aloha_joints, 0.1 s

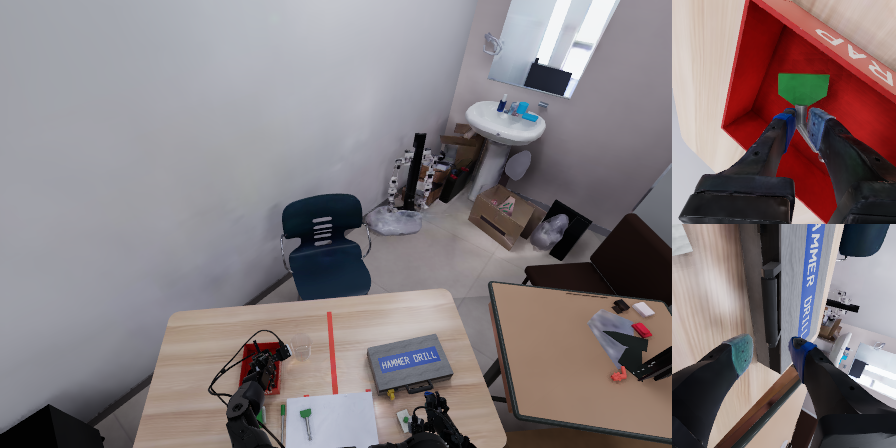R joints -34 55 -15 87 -40 -14 -4, 231 -284 94, 82 9 -57, 56 8 82, 29. L joints -49 -24 72 29 -10 -22 21, 417 258 41, 47 13 -88, -79 -39 -48, 10. Camera -103 26 1256, 70 -5 -71, -8 -100 -1
[-0.853, -0.424, 1.256, 0.503, -0.175, -0.376, 0.370, 0.11, -0.591, 0.954, -0.253, 1.524, -0.706, -0.251, -0.074, 0.31]

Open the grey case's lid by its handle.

[-0.845, -0.427, 1.228, 0.512, -0.147, -0.377, 0.362, 0.00, -0.509, 0.922, -0.287, 1.481, -0.725, -0.218, -0.070, 0.31]
